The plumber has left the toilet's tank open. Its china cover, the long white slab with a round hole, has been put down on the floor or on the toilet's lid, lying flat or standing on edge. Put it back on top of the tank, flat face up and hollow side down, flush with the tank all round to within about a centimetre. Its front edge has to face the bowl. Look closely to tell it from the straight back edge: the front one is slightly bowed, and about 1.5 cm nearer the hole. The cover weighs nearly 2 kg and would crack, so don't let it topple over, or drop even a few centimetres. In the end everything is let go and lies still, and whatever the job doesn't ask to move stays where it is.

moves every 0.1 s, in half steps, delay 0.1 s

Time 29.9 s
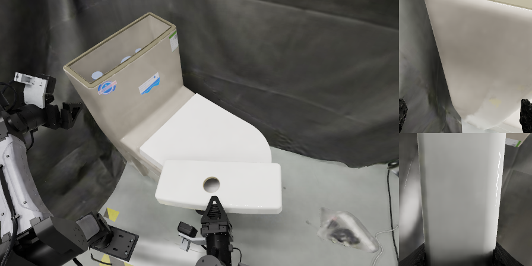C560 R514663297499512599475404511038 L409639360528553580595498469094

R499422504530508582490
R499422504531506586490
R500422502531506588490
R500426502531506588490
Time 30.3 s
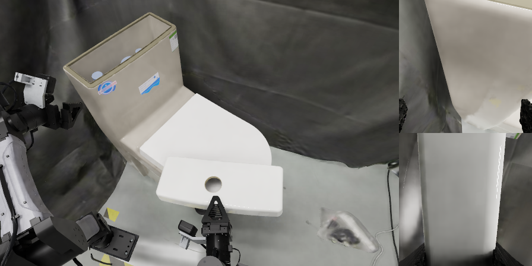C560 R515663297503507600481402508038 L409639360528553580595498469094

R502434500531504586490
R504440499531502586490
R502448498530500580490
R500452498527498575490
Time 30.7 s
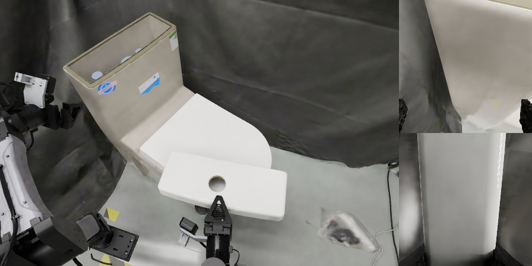C560 R517663298509503600490401504038 L409639360528553580595498469094

R495454497526494571490
R491456497524490567490
R488458498523486563490
R482454499522484559490
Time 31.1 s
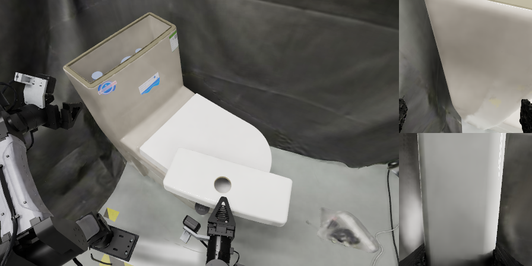C560 R520664297515501599496400501038 L409639360528553580595498469094

R476456500522480555490
R472456501521478553490
R470456501521476551490
R468458501519474550490
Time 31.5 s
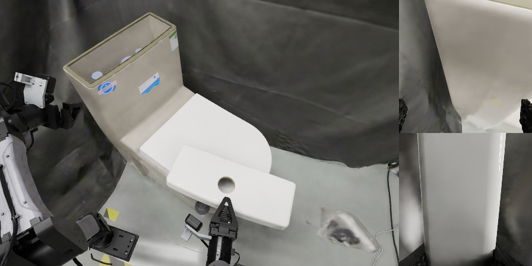C560 R521663297519499598500400499038 L409639360528553580595498469094

R466460502518472546490
R464462502518472544490
R466460502518472544490
R464458502518474546490
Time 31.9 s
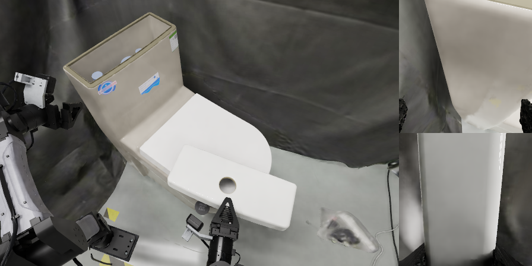C560 R522664297519499598501400499038 L409639360528553580595498469094

R466456502518476544490
R470456501517478540490
R476458502514482536490
R482462501514486532490
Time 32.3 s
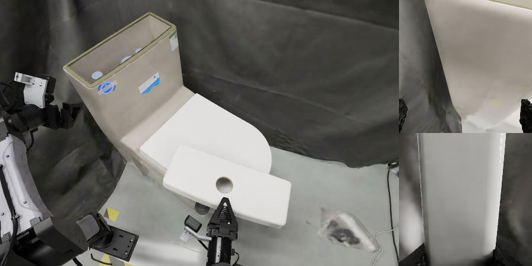C560 R519663297513498599508400497038 L409639360528553580595498469094

R488466500511488529490
R492468501510492525490
R496474501508494521490
R498476500507496517490
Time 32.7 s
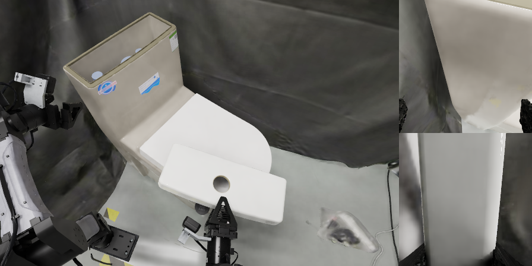C560 R517661297509496600514401495038 L409639360528553580595498469094

R500480500506498513490
R500484500504498511490
R500486500504498510490
R500488500503498508490
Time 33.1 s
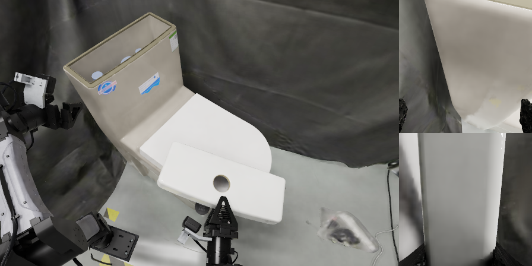C560 R517660297509496599517402494038 L409639360528553580595498469094

R500488500503498508490
R498496500500498502490
R494506499499496494490
R494514499496496489490
R492524499495494483490
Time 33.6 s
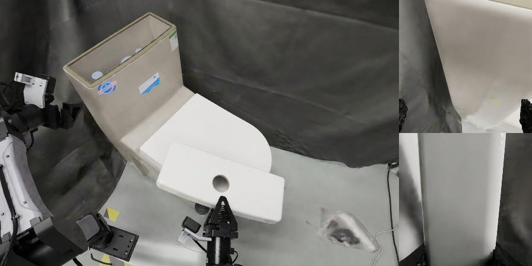C560 R517660297508495600517402494038 L409639360528553580595498469094

R489532498492494477490
R489536498492494475490
R491538497491496473490
R493540497492498475490
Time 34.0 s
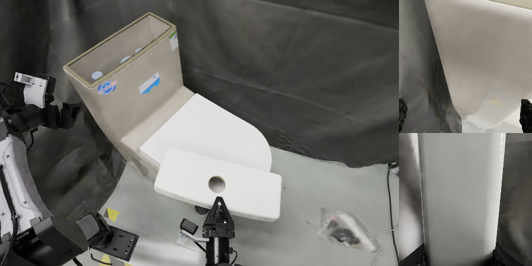C560 R514663297502498600507400498038 L409639360528553580595498469094

R497540496492500475490
R501542496492502475490
R507538495493506481490
R515534495496510489490
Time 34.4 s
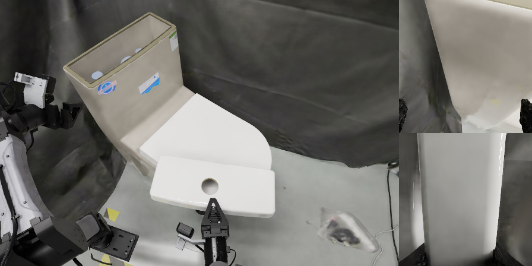C560 R511668297494502600495400502038 L409639360528553580595498469094

R521526494500514498490
R530520497503520504490
R534512498503524508490
R538514498505524507490
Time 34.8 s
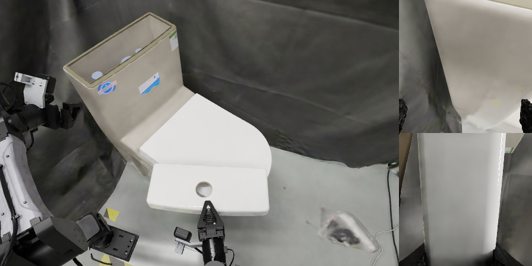C560 R509672297490504599492400504038 L409639360528553580595498469094

R540518497503524506490
R540524497503524504490
R542528497502524500490
R542530497502524500490
